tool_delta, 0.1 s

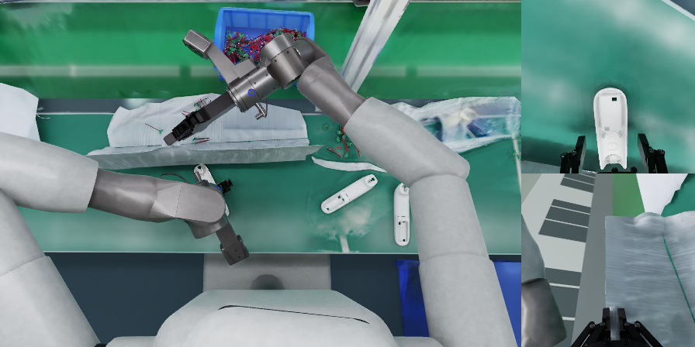R -172 620 199, -83 12 -55, -1 97 23, 9. L -126 828 137, -12 96 25, -89 1 -45, 63. Camera 854, -1 98 21, 100 1 0

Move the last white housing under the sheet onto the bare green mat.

R500500500500500500491 L501501506500500500501
